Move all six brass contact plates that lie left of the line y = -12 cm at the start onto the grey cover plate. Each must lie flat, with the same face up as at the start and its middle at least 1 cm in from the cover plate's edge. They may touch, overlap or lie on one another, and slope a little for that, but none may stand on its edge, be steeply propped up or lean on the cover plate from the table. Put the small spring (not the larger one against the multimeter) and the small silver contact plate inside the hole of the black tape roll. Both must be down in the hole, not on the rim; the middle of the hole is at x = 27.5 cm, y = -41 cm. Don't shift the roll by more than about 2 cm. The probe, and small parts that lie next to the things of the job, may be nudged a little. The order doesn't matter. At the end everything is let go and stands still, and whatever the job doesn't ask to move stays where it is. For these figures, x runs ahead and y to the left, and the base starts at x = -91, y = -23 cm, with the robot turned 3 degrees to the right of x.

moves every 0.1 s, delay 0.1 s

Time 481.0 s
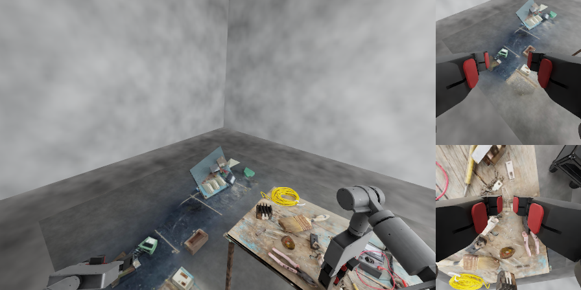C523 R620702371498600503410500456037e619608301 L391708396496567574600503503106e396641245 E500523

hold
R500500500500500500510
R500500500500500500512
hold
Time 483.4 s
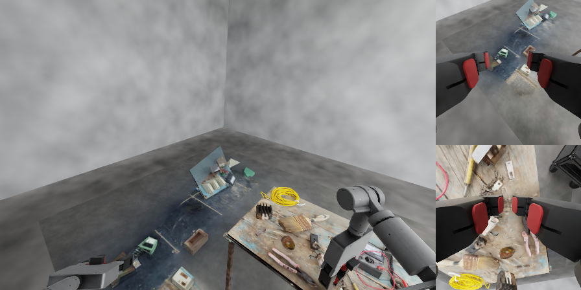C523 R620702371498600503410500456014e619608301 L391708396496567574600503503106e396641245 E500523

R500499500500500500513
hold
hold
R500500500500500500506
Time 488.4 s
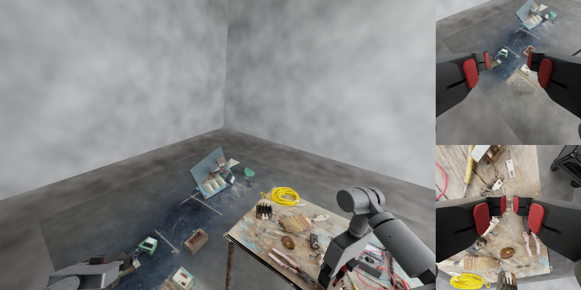C523 R620702371499600504410501456031e619609300 L391708396496567574600503503106e396641245 E500523

R500488500
R501486500
R501487501500500500513
R500494500500500500511
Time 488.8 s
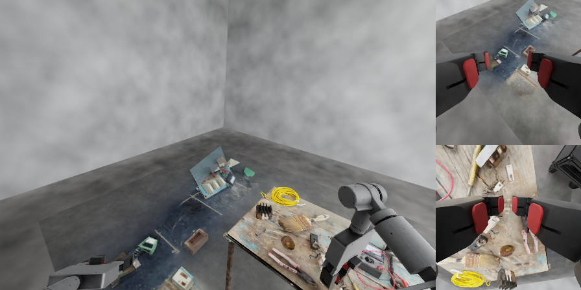C523 R621698370499600503410500456035e619607301 L391708396496567574600503503106e396641245 E500523

hold
R500500500500500500507
R500501500500500500508
hold
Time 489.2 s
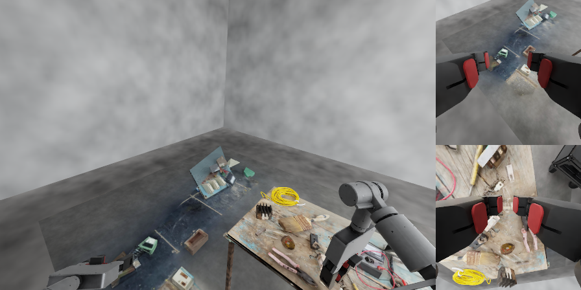C523 R621697370499600504410501456038e619607301 L391708396496567574600503503106e396641245 E500523

hold
R500500500500500500508
R500500500500500500512
hold
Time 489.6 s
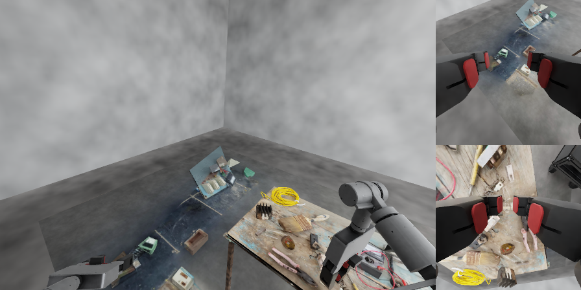C523 R621697370499600504410501456037e619607301 L391708396496567574600503503106e396641245 E500523

hold
R500500500500500500513
R500500500500500500512
hold
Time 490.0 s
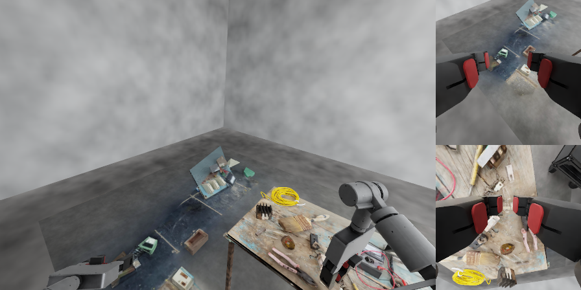C523 R621697370499600504410501456036e619607301 L391708396496567574600503503106e396641245 E500523

hold
R500500500500500500515
hold
hold
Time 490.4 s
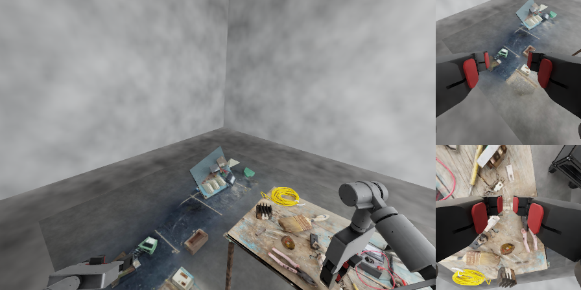C523 R621697370499600504410500456033e619607301 L391708396496567574600503503106e396641245 E500523

R500500500500500500505
R500500500500500500512
hold
hold
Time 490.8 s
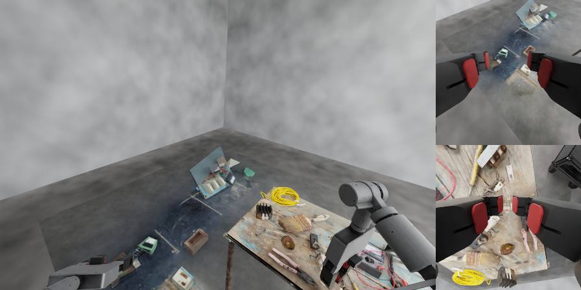C523 R621697370499600504410500456022e619607301 L391708396496567574600503503106e396641245 E500523

R500500500500500500510
R500500500500500500514
hold
hold
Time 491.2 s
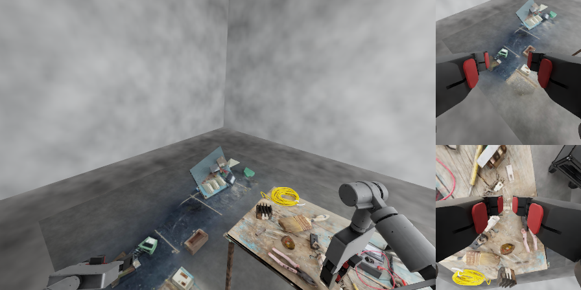C523 R621697370499600504410500456029e619607301 L391708396496567574600503503106e396641245 E500523

R500500500500500500509
R500500500500500500510
hold
hold
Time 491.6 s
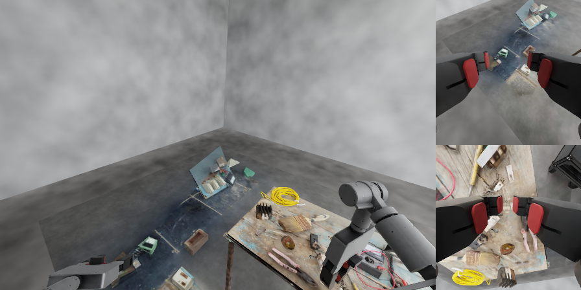C523 R621697370499600504410500456030e619607301 L391708396496567574600503503106e396641245 E500523

R500499500500500500508
R500500500500500500512
hold
hold
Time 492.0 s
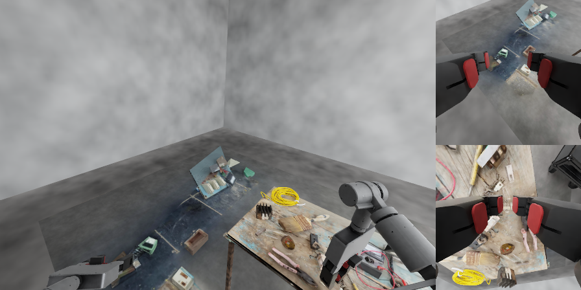C523 R621697370499600504410500456028e619607301 L391708396496567574600503503106e396641245 E500523

R500499500500500500512
R500500500500500500511
hold
hold
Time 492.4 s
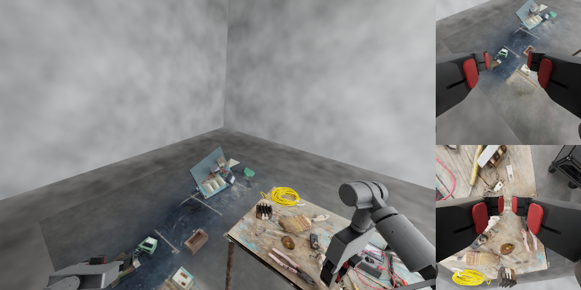C523 R621697370499600504410500456014e619607301 L391708396496567574600503503106e396641245 E500523

R500499500500500500515
R500500500500500500507
hold
R500500500500500500506
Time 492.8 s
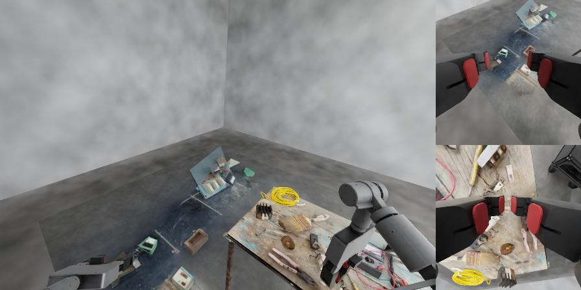C523 R621697370499600504410500456015e619607301 L391708396496567574600503503106e396641245 E500523

R500500500500500500509
hold
hold
R498497500503493501540
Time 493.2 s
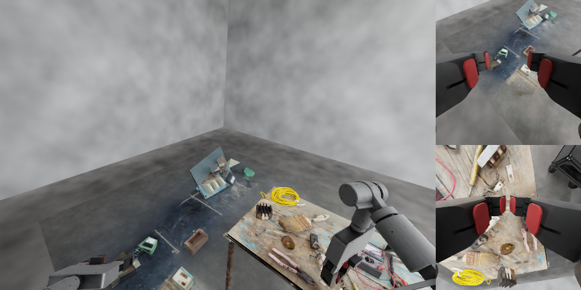C523 R621697370499600504410500456024e620608300 L391708396496567574600503503106e396641245 E500523

R495494501505485501540
R495495500506483501540
R495495500507484501540
R496495500506484501518
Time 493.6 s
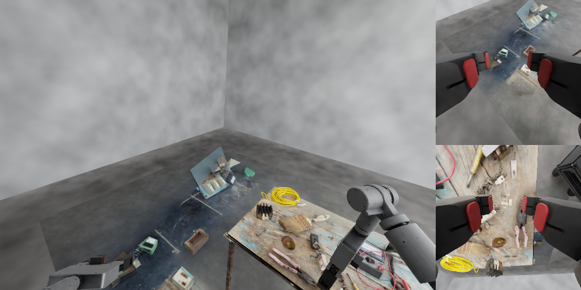C523 R618694371495599512423504436096e623612296 L391708396496567574600503503106e396641245 E500523

R495495500506483501519
R495494501506483500500
R494495501506483500500
R494495501507483501500
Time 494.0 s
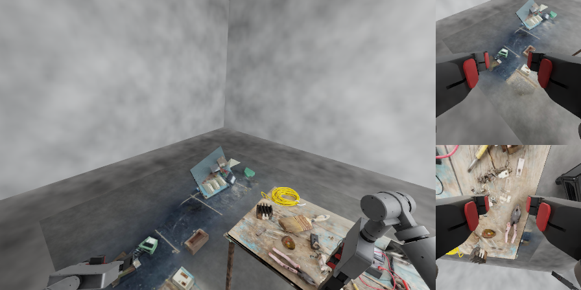C523 R616692371491598518439509421106e627616290 L391708396496567574600503503106e396641245 E500523

R495496500507483501500
R495496500506484501500
R495496501506484501500e506505490
R495496501506483501500
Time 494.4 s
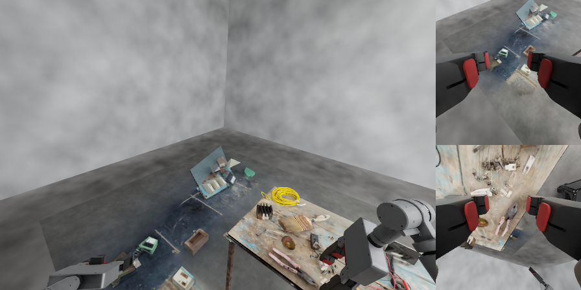C523 R614690372484596525461517410106e632618285 L391708396496567574600503503106e396641245 E500523

R494496501506483501500
R494496502507483501500
R495497501507483501500
R495497501506483501500
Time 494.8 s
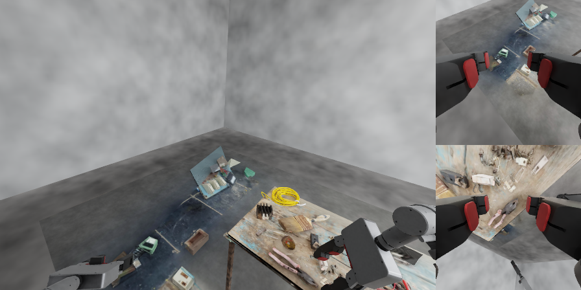C523 R611688373475593529485526404106e635620281 L391708396496567574600503503106e396641245 E500523

R495497501506484501500
R494498501506484501500
R494497502507483501500
R495498501507483501500
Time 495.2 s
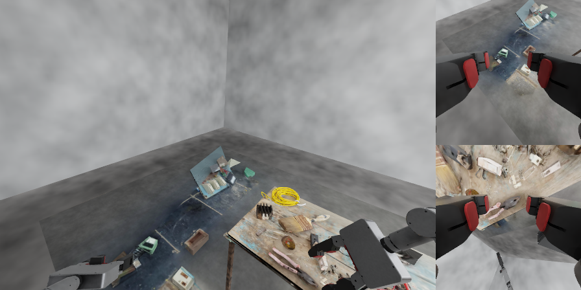C523 R608687373465589530513536408106e639619278 L391708396496567574600503503106e396641245 E500523

R495498501506485501500
R497499501503491501500
R497499502503491501500
R496498502505488501500
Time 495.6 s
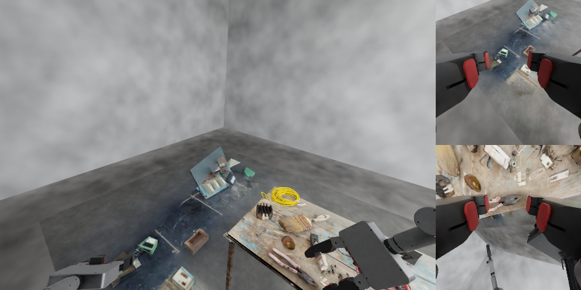C523 R607687373459586529529542414106e641617278 L391708396496567574600503503106e396641245 E500523

R497498501504490501500
R497499501503491501500e498498506
R496499501504490500500e498497506
R496499501505489500500
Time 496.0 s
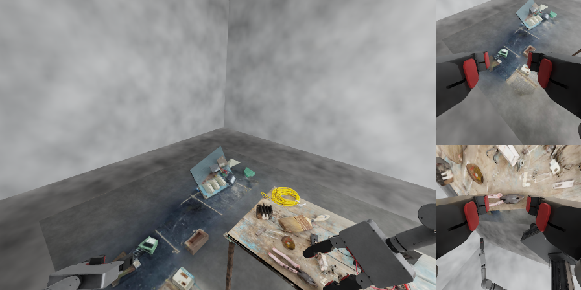C523 R606686374453584527541548422106e642616280 L391708396496567574600503503106e396641245 E500523

R498499501503493501500
R498499501502493501500
R496499501504490500500
R496499502505490500500
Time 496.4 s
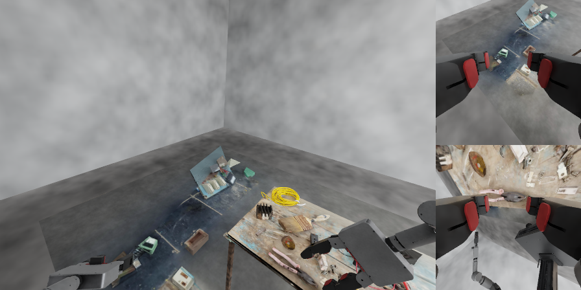C523 R604686374450583525549551430106e642614282 L391708396496567574600503503106e396641245 E500523

R498500501502494501500
R498499501502493501500
R497499501504490500500
R497499501504489500500
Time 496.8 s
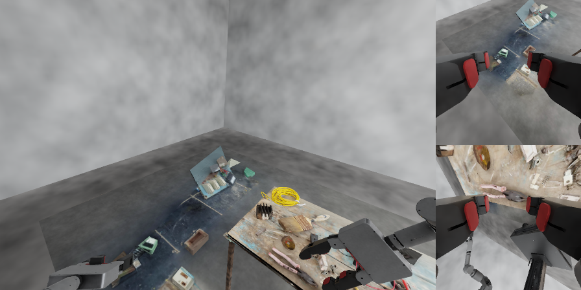C523 R603686375445581522558556441106e642611285 L391708396496567574600503503106e396641245 E500523

R498499501502494501500
R499499501
hold
hold
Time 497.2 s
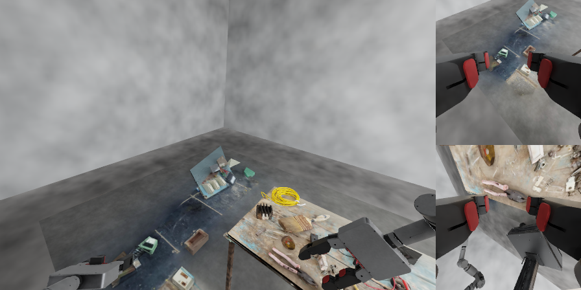C523 R602686375444580521561557445106e642609288 L391708396496567574600503503106e396641245 E500523

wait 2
R501505503
R502510506
R502510507
R501508506
R501508504
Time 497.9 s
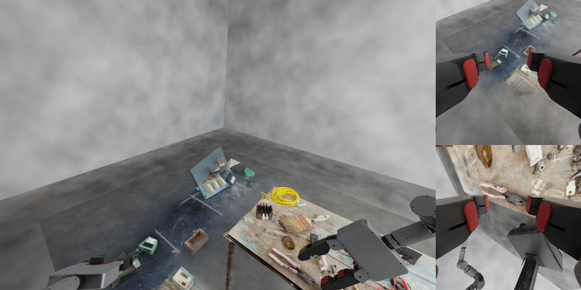C523 R603690377443580520561557445106e642608289 L391708396496567574600503503106e396641245 E500523

R501506502
R501504501
R502504499
R504504498
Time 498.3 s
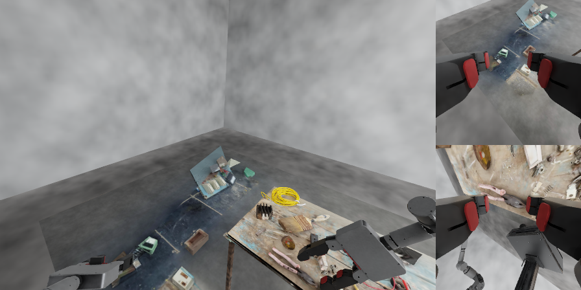C523 R603691378443580521561557445106e641607290 L391708396496567574600503503106e396641245 E500523

R506503500
R506501503
R507500504
R505500503
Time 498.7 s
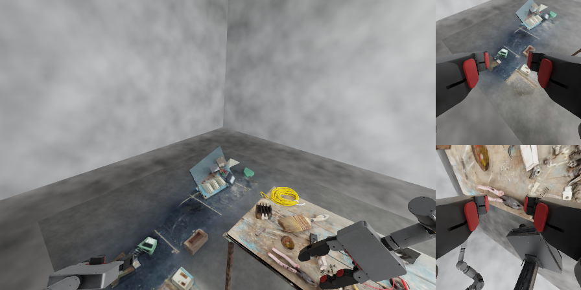C523 R605692378443580521561558445106e641606291 L391708396496567574600503503106e396641245 E500523

R504500502
R505500502
R505500503
R504500502
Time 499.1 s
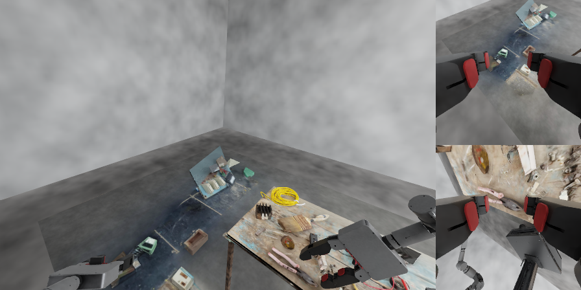C523 R607692379443580521561558445106e641603293 L391708396496567574600503503106e396641245 E500523

R504500502
R504501502
R504501502
R504500502
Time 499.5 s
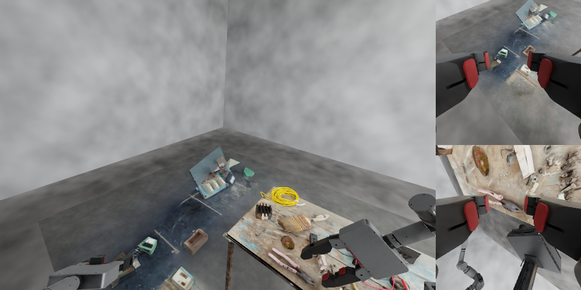C523 R608692380443580521561558445106e641601295 L391708396496567574600503503106e396641245 E500523

R504500502
R504500502
R504500502
R504500502
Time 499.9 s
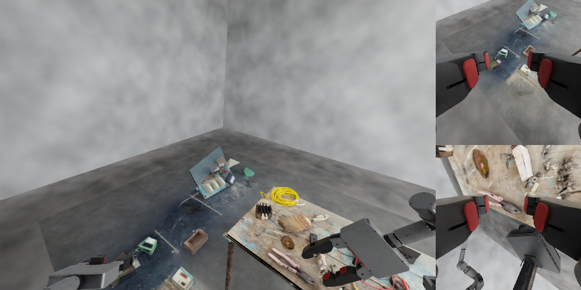C523 R609692381443580521561558445106e641599296 L391708396496567574600503503106e396641245 E500523

R504500503
R504500502
R502500501
hold
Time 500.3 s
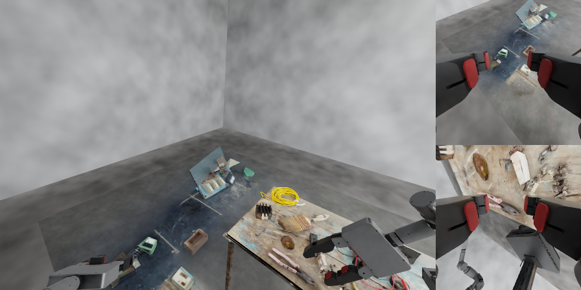C523 R611692382443580521561558445106e641596298 L391708396496567574600503503106e396641245 E500523

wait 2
R499498500
R497495501
R497491499
R497487498
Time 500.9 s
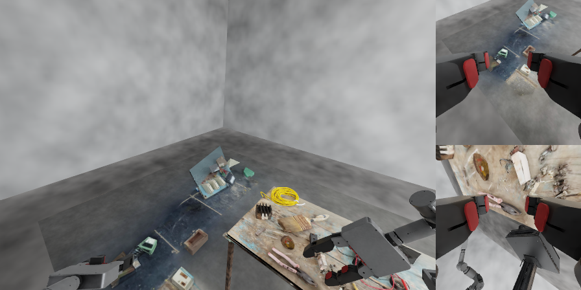C523 R611691382444580521561557445106e642597297 L391708396496567574600503503106e396641245 E500523

R498490498
R502495500500507499500
R504496501500515499500
R504499498500517499500
